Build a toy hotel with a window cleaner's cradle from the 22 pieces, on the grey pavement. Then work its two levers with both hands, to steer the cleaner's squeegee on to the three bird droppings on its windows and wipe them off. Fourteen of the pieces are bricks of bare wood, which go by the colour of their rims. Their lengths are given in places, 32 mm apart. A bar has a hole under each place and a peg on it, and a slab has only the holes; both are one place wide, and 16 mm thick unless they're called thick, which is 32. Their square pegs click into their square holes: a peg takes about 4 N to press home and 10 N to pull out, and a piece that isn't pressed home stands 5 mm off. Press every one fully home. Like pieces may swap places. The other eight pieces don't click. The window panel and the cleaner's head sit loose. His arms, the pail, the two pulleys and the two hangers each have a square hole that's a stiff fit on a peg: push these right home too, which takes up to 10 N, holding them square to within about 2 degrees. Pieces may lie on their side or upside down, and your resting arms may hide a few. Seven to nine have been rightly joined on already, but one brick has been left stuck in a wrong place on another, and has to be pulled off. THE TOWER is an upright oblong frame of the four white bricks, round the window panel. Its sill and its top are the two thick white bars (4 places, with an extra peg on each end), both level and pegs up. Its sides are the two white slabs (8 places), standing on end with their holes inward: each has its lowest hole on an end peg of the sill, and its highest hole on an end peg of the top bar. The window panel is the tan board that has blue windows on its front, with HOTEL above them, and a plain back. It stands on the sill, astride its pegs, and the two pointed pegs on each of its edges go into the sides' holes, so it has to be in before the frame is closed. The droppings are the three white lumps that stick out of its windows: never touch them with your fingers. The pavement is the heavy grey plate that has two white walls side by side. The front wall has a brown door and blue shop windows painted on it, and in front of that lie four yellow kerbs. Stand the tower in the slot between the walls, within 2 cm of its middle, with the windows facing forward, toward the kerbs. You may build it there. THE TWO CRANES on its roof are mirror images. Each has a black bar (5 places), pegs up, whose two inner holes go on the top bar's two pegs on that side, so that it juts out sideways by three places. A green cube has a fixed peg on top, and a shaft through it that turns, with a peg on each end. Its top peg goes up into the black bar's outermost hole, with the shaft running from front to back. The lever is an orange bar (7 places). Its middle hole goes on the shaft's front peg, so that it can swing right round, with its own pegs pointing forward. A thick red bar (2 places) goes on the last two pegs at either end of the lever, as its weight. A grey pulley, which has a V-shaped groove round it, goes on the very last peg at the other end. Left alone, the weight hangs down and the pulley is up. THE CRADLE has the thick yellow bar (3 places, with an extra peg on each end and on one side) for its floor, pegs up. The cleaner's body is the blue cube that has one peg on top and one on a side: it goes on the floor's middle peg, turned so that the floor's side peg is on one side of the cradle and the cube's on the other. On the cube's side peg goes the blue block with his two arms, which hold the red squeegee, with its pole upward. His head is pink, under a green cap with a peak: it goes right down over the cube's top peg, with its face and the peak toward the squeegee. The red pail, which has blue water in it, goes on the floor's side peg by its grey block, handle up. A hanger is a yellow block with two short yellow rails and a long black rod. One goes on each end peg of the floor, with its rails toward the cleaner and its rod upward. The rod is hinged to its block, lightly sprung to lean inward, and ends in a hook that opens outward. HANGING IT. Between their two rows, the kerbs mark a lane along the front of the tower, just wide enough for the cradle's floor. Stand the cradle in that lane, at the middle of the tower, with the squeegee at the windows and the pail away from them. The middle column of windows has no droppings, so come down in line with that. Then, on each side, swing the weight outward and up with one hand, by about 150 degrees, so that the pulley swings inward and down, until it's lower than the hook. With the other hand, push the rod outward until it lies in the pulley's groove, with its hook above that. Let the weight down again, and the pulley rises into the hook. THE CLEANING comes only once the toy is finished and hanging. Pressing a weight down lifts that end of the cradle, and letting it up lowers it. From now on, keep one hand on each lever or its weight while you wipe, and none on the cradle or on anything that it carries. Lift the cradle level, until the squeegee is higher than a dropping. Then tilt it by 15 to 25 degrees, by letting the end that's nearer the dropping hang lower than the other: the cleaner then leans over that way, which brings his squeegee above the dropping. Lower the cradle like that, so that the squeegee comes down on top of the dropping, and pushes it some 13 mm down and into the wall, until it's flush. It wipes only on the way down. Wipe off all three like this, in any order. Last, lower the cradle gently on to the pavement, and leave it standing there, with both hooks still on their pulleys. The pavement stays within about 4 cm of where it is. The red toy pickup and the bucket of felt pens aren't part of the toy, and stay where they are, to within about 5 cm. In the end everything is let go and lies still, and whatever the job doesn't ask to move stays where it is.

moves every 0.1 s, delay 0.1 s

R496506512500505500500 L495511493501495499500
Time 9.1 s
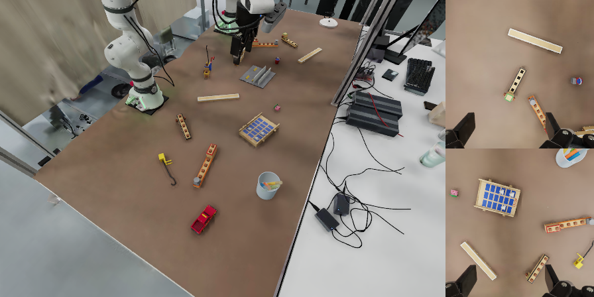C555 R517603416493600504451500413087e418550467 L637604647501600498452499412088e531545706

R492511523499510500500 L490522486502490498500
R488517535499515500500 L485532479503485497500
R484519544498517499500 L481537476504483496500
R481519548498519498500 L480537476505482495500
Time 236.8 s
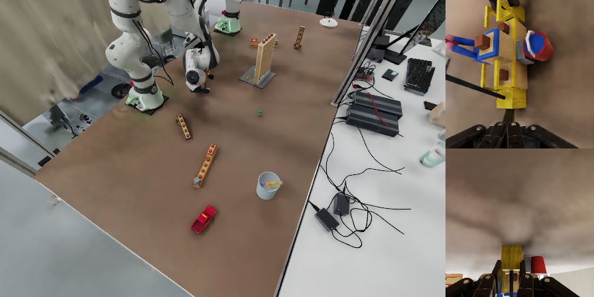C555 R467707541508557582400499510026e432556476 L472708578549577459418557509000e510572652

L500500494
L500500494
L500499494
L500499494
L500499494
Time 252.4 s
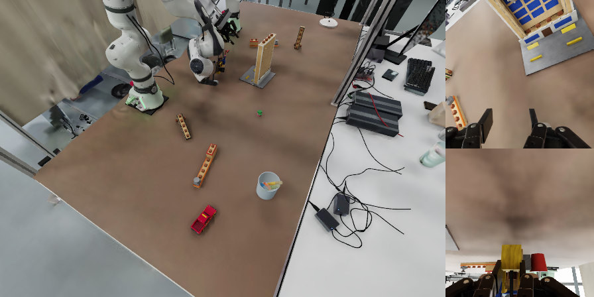C555 R490693541524557578404502528026e422550481 L520673592569572495443550435050e514550681

R535506509500507502490 L540500532496480497500
R537506509500507502490 L542503532496479497500
R540506509500507502490 L544504533496477497500
R536507508500507502490 L539506533497479497500
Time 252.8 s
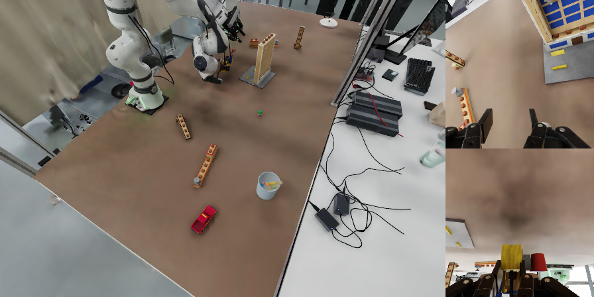C555 R499691542530557576407501536026e424551481 L532671594570571503456546423050e516549683

R539507508500507502490 L541506533496478497500
R540507508500508502490 L542506533496477497500
R536507508500507502490 L537506531496480497500
R538507508500508502490 L539506531496479497500
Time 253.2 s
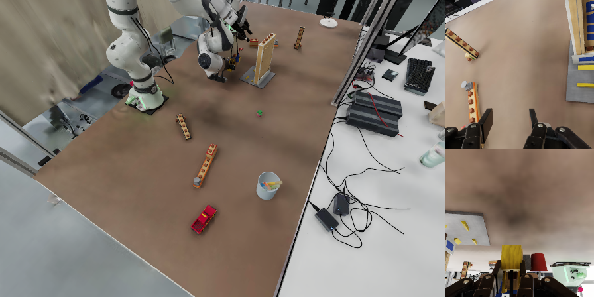C555 R511689543537557574410501544026e428553480 L546671599570571513473542413050e519549683

R540508508500508502490 L540506531496477496500
R537508507500508502490 L535506529497479497500
R538512506499507502490 L536506528497478497500
R538515504499507503490 L538507528496477497500
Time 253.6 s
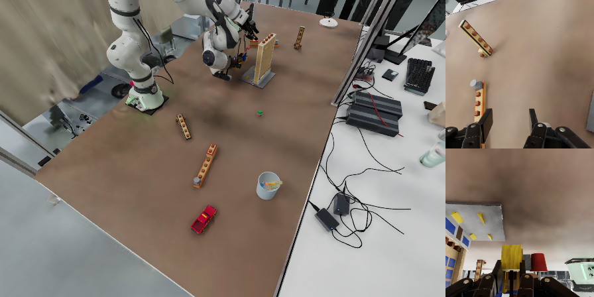C555 R520688544542556571413501550026e431555480 L557671602569570520488539409050e521549683

R534517503499506503490 L533508526497479497500
R530523499500504502490 L534510526497478497500
R526529495500503502490 L535511526497477497500
R521530493 L530512524497479497500
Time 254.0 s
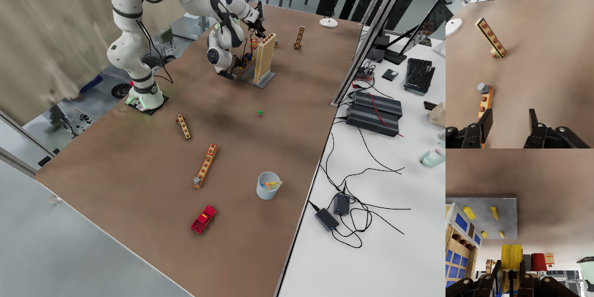C555 R529688544545556569416500555026e435558479 L570669607566569529507532406050e524550683

R515528495 L533513524497478497500
R510523499 L535513524497477497500
R506519502497498501490 L530513523498478497500
R504516502497498500490 L532513523498477497500
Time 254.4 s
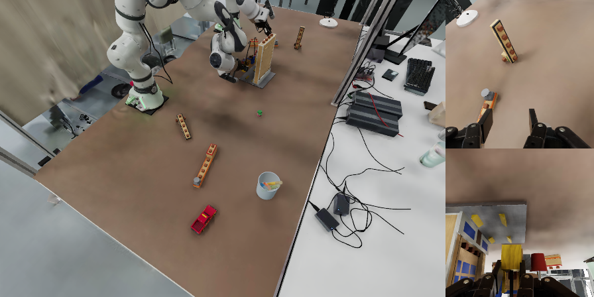C555 R532691542546556569418498557026e439561478 L581669610563569535522527406050e528551682

R503515502497498500490 L534514523497477497500
R503515501497498500490 L529514522498479498500
R502514501498498500490 L531514522497478498500
R502511501 L533514523497476497500
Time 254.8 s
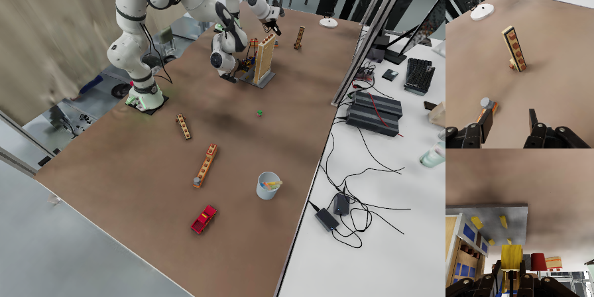C555 R532693543546557568417499556026e440562478 L593669613559569542539522410050e533553681

R502507500 L528514521498478497500
R501503499 L530515521498477497500
L531516521498477497500
R499497500 L527516520498478497500
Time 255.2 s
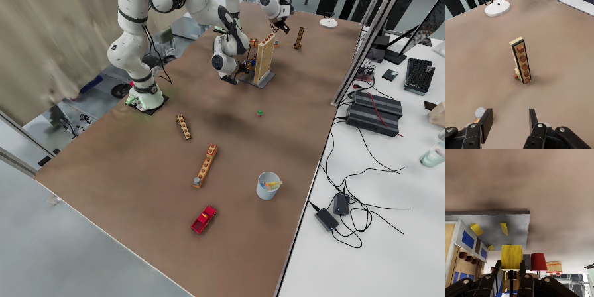C555 R533696543545558568417499555026e443564477 L606669617553570548555515418050e538555679

R498497500 L529516520498478497500
R498497500 L531516521498477497500
R498497500 L527515519498478497500
R498497500 L527516519498478497500
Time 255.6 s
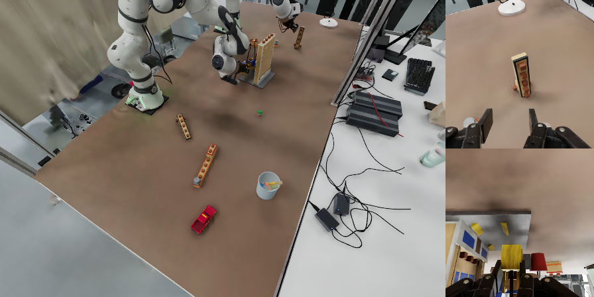C555 R533696543545558568417499555026e443564477 L619669621547570554570508429050e544558677

R498497500 L524516517498479497500
R498497500 L520517516499481498500
R498497500 L515517515500483499500
R498498500 L506517513501486500500
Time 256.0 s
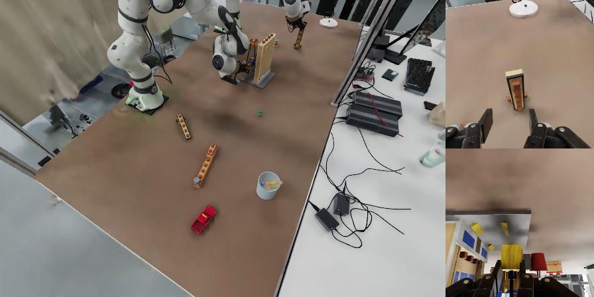C555 R533696543545558568417500555026e443564477 L630669623541571557580502439050e548561675

R498498500 L503517512501487500500
R497499500 L501516512501488500500
R497500500 L500516512501489500500e508511491
R498500500 L500516513501489500500e507510491
